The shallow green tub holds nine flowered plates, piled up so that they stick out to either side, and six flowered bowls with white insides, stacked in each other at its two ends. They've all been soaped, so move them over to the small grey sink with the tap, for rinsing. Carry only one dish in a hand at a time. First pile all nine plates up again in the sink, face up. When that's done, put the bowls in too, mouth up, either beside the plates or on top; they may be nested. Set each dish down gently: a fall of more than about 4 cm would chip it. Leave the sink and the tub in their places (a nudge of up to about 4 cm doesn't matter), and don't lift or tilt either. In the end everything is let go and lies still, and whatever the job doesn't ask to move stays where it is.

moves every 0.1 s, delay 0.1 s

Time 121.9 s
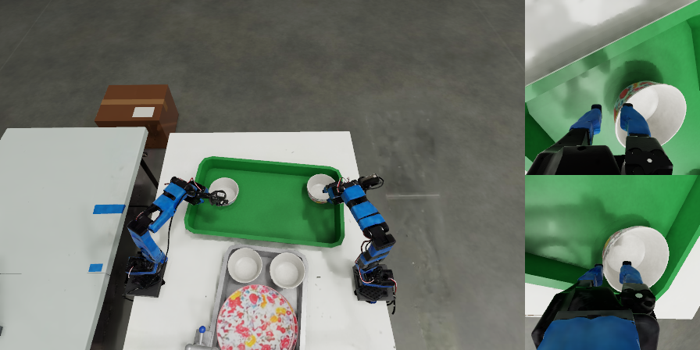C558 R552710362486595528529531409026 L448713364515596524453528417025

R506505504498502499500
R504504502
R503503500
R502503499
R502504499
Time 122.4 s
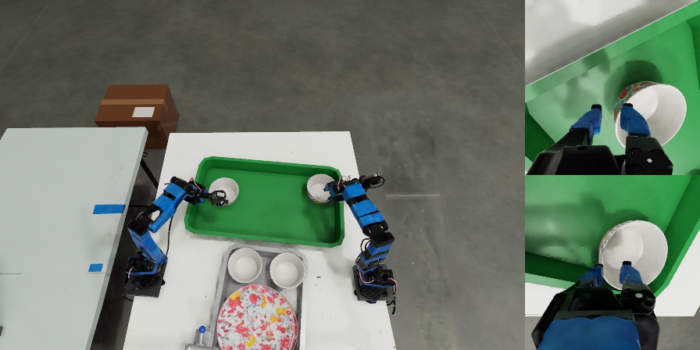C558 R552710364487595528528531409026 L448713364515596524453528417025

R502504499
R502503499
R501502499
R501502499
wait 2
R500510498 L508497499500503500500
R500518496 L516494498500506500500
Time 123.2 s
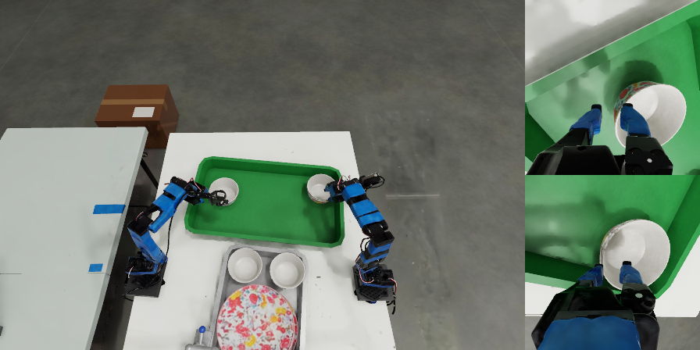C558 R553711364487595527528530409026 L448713364515596524453528417025

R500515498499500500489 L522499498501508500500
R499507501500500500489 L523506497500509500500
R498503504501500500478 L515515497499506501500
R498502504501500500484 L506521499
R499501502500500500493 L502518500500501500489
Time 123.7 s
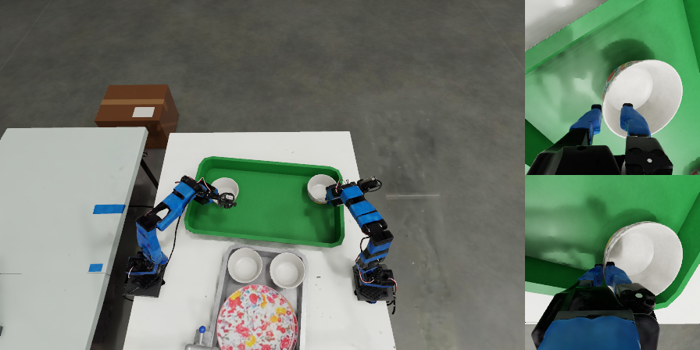C558 R553717363488596526528528408002 L457715364518595524445530422025

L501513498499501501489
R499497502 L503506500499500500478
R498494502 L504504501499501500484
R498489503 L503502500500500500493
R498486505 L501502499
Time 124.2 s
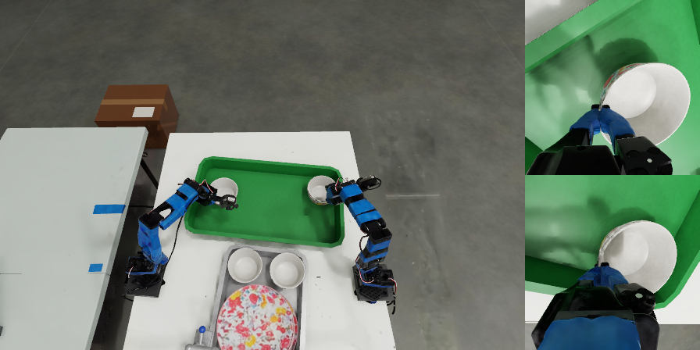C558 R553716364489597523528525407002 L457719365517596523445529422003

R498478504 L502498499
R498470503 L503493500
R499467502505500502499 L504489502
R499468501506500502499 L505485504
R499479501504500501499 L504479502
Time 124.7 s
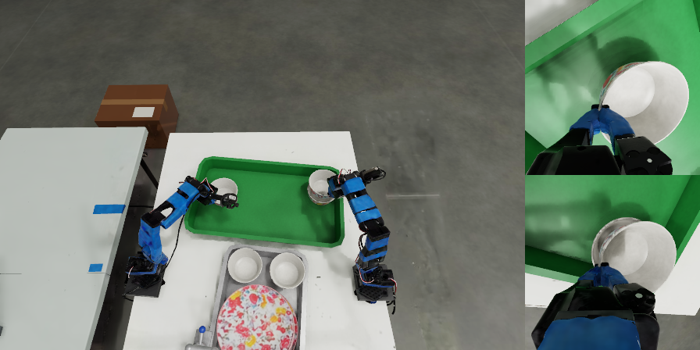C558 R553704364488596524528526408002 L457717365515597520444525421003

R498490502503500501499 L504475501
R499498501 L504477502
R499497501 L504485501
R499497500 L503487500502501498497
R498497501 L502487499503501498497
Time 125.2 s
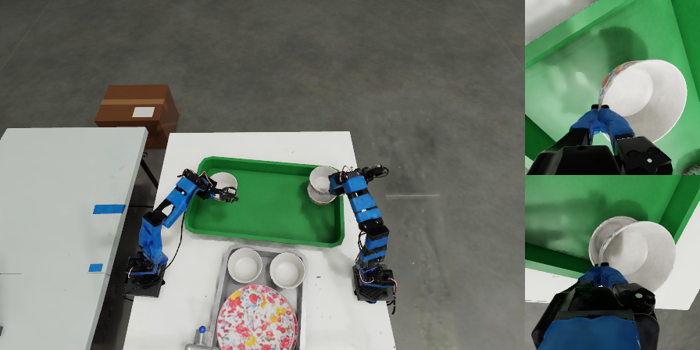C558 R553702365488596525528527408002 L457709365515597520444525421003

R499497501 L503487499504501497497
R499497500 L503486499504501497497
R499498500 L502487498503501497497
L502487499504500497497
L503486500504500497497
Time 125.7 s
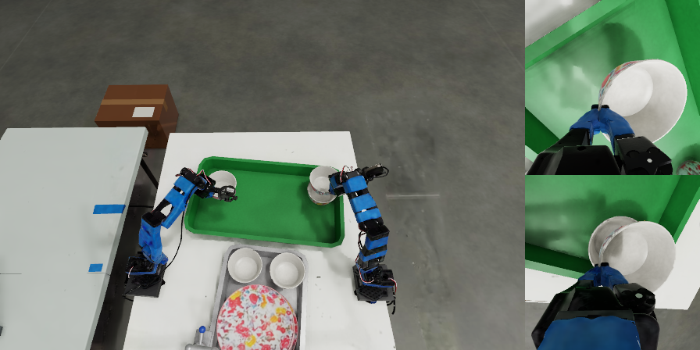C558 R553702365488596525528528408002 L457705365517596523445529422003

L503489499503501497497
L503491500503501497497
L503494499
L503495499
L503495500
L503494500
L502495500
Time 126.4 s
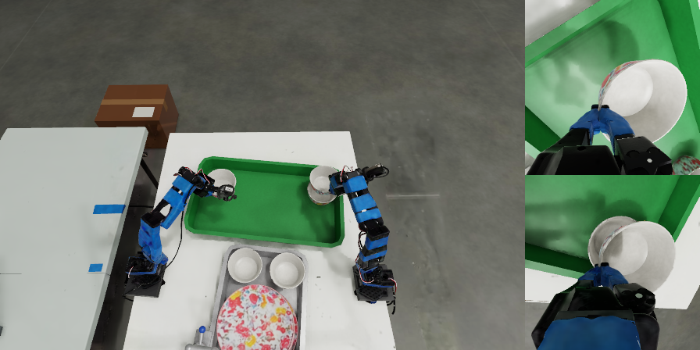C558 R553702365488596526528528408002 L457703365518595524445530422003

L502496499
L501498499
hold
hold
hold
hold
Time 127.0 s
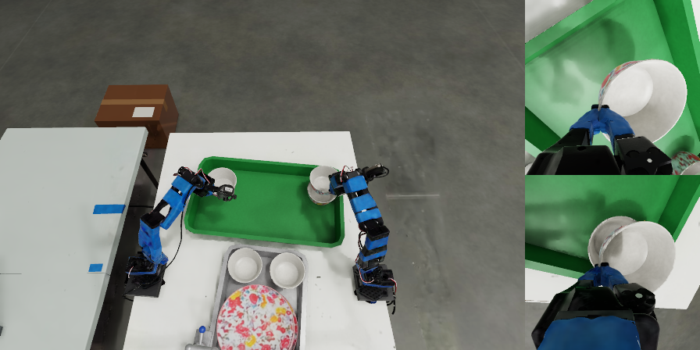C558 R553702365488596526528528408002 L458702365519595525445532423003

hold
R492496488501495500499 L505498491500503500497
R484492476501491500499 L509497482499506500497
R485492481501492501499 L508497486500505500497
R485496480501490500499 L509497482500507500497
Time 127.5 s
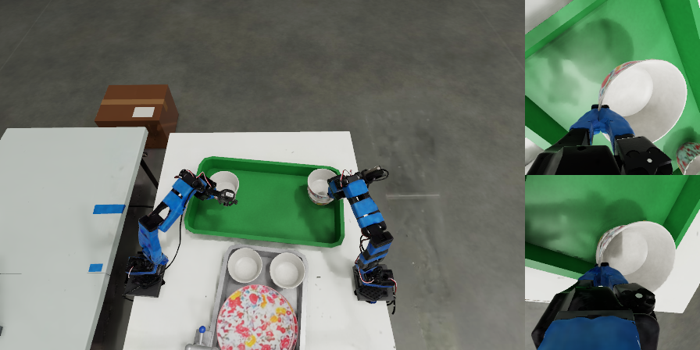C558 R550699359486596526533529410002 L460701361520595524440531426003

R483496474501488500499 L512497473500510500497
R481495473501488501499 L514497471500510499497
R482496473501486501499 L512498470499510500497
R483497471501485500499 L512498467499512500497
R484498474501487501499 L511498471500511500497
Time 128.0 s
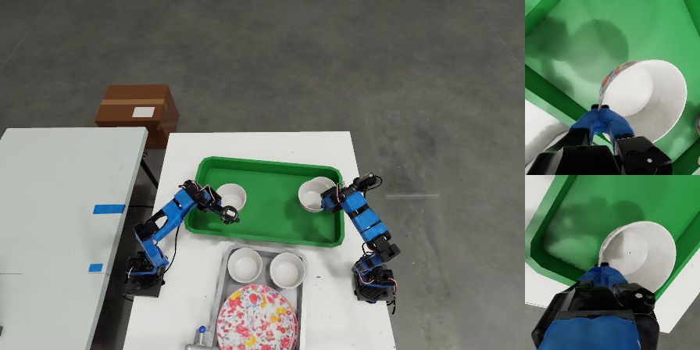C558 R543697347481595523550530419002 L466700348524595520428531438003

R486499474501487500499 L510499471500511500497
R487499472501486500499 L509499467499512500497
R488500475500487500499 L508499470499511500497
R489500475500486500499 L507499470500512500497
R489501472500485500499 L506499467499513500497
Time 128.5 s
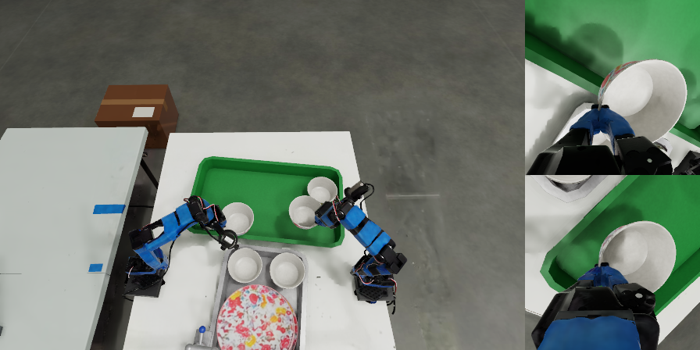C558 R536696334475595519567531433002 L471699332528595513417531454003

R491501476500487501499 L506499470499511500497
R492501476500486500499 L505499470499512500497
R491502473500485499499 L505500466499514501497
R492502477500487499499 L503500471499512501497
R493502475500485499499 L502502475499510501497
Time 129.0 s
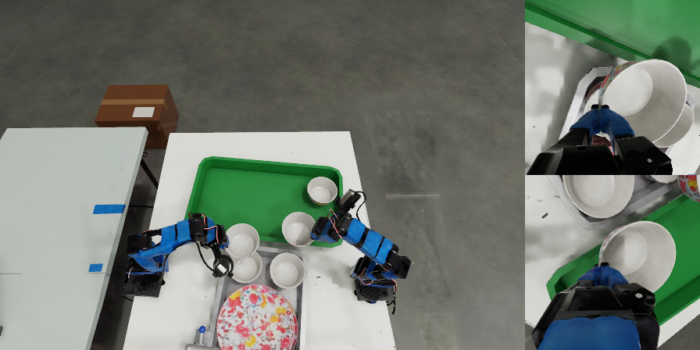C558 R531696322470594513582533452002 L475699315531595506408531476003

R492502470500482499499 L502503475499510501497
R490502466499480498499 L502506478500508501497
R490502467499480497499 L502510485499505502497
R490504472499483497499 L501515494
R490505477499487497499 L500521498
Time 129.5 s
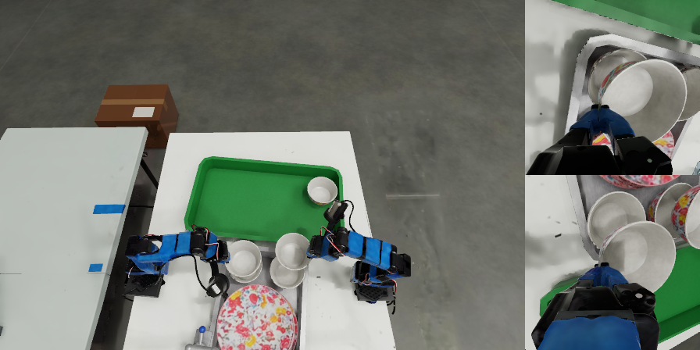C558 R527696308467594505591533477002 L476701307531595502406531487003

R492509484499491496499 L498525500
R493511489500493497499 L499526500
R496522494500496498499 L499522500
R499533497 L498519500
R502536498500499497499 L498516500
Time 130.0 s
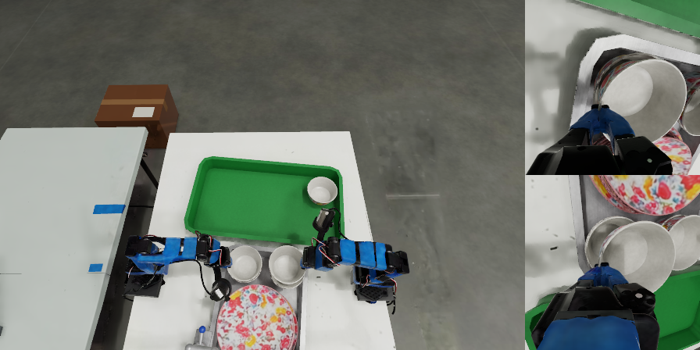C558 R524705303471596500595529487002 L475713306531595501406530487003

R502531499 L498515500
R502522498 L496510500500500502515
R502515498 L495506500500500502515
R503509499500500499517 L493491500500499500521
R505505498500500498517 L492475500500499496512
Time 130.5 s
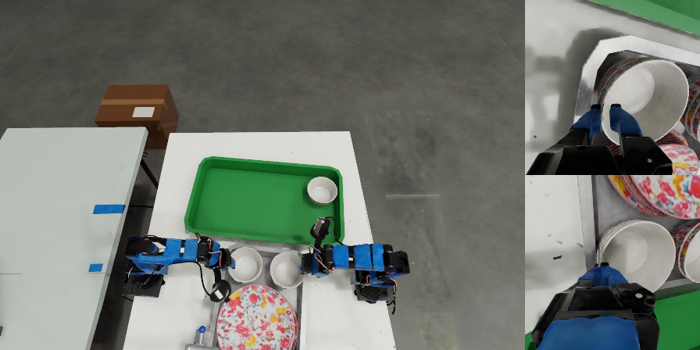C558 R524714303470595500595530487004 L475714306533594501406533488019

R505488498500499502522 L486473500501503492515
R506474498500499505512 L479479500503506489510
R510482509500506503506 L470486501503507489512
R514495520500513500500 L466489501504506489507
R512502517499512497500 L477494500502504493500
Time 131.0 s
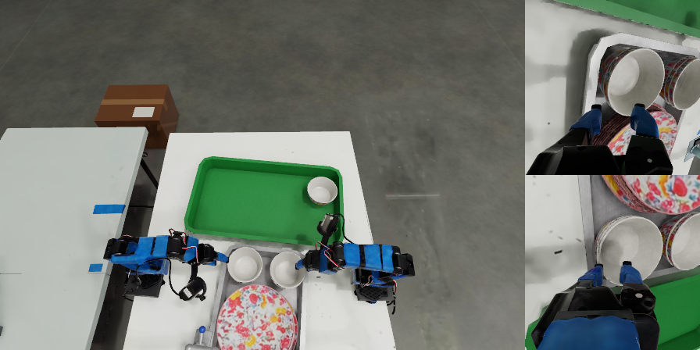C558 R527706306463593504591537482026 L464701306553585501415553496038

R510504519499513497500 L491499500
R511505525499516496500 L497504501
R513505529499519496500 L498505501500500503500
R513505529498519496500 L498505500500500503500
R512506530498519496500 L498505500500500503500
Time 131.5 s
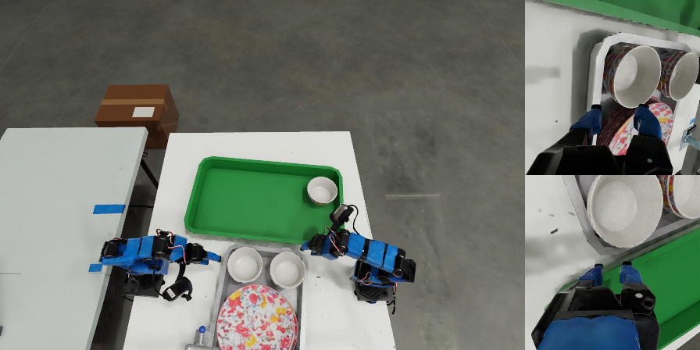C558 R532706318466593513583536457026 L462700306556583501417556497039

R512506531498519496500 L498504501500500503500
R513506532498520497500 L499503500
R513506532498520497500 L499502500
R514507533497519497500
R516507534498519498500
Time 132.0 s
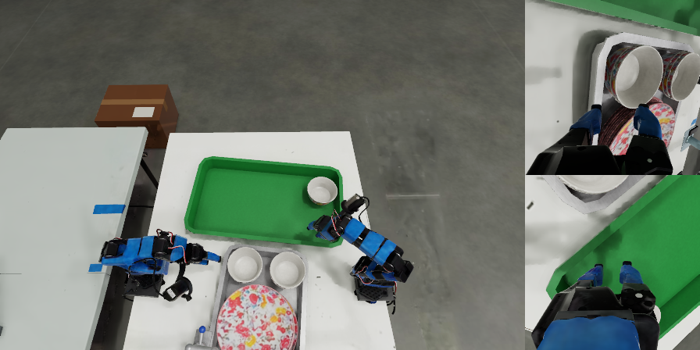C558 R537707332474594520568533434026 L462701306556583501417556497039

R511507520498512498500
R512507520497511498500
R515508528497514498500
R514508523497512498500
R515510523497511498500
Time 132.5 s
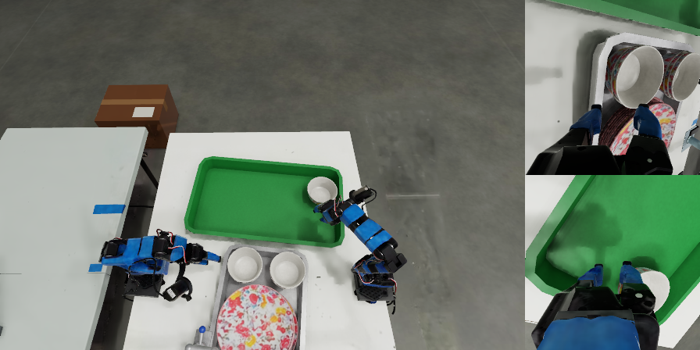C558 R544708346480595525549531419026 L462701306555583501417555497039

R515510525498512498500
R516511524497512499500
R510509513497507499500
R509509510497505499500
R509509511498505499500
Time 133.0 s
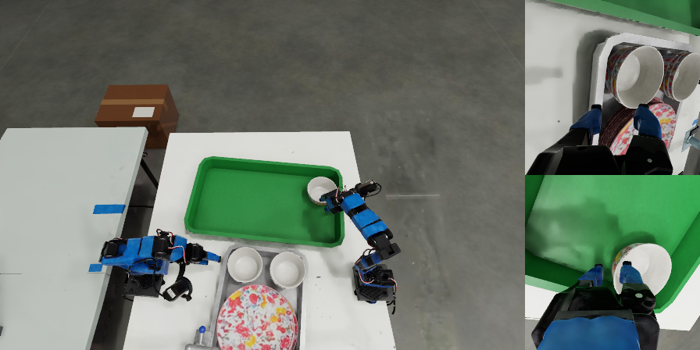C558 R549710355484595526536531412026 L462701306555583501417555497039

R509509511498505499500
R508508509497504499500
R506508507497503499500
R506508506497503499500
R506508505497503499500
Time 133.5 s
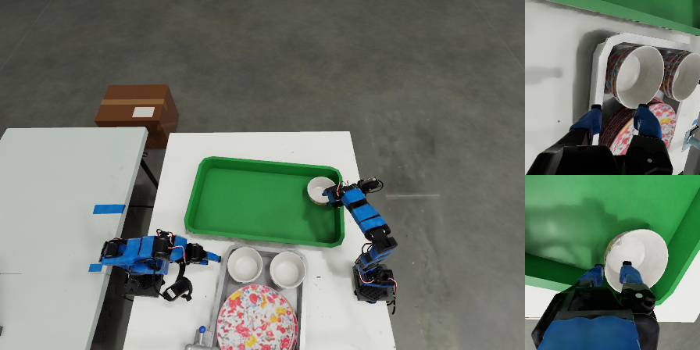C558 R551712360486595528530531410026 L462701306555583501417555497039

R507508505497503499500
R506508505498503499500
R505507502497502499500
R503506500497501499500
R502506499
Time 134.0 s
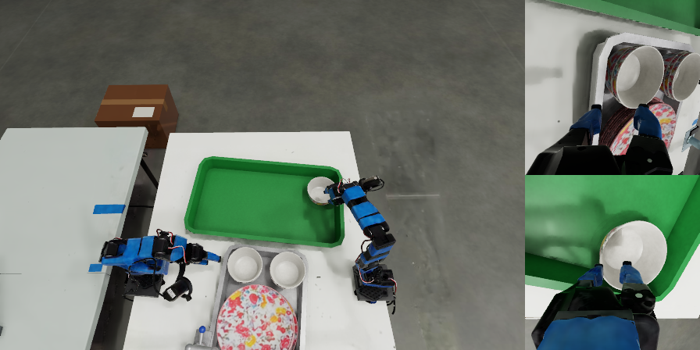C558 R553712362487595528528531409026 L462701306555583501417555497039

R502506499
R502506498497500499500
R502506498497500499500
R502504499
R501503499
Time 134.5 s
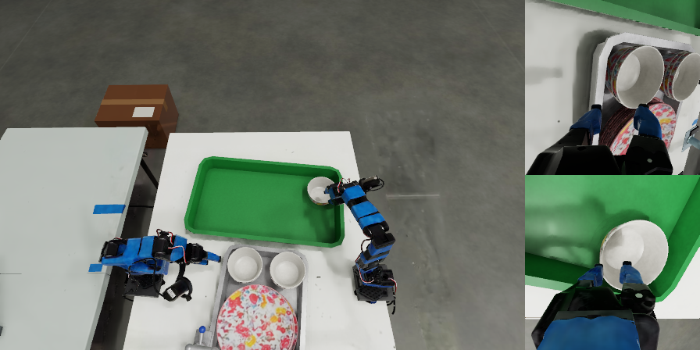C558 R553713362487596527527529408026 L462701306555583501417555497039

hold
hold
hold
R501511497
R501520495
R501517497499500500488
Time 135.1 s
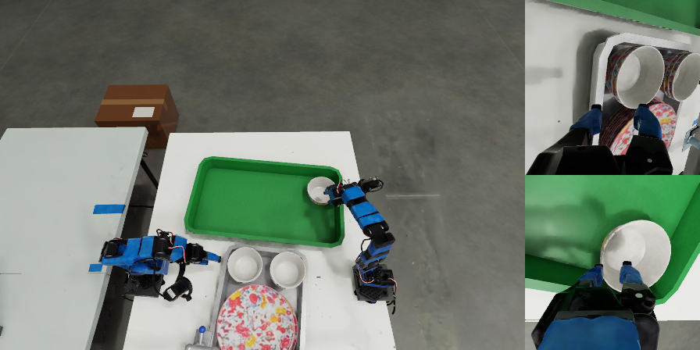C558 R553716362487596527528529408026 L462701306555583501417555497039

R500508501500500500488
R499504503501500500478
R498501504501500500484
R499499503500500500494
hold
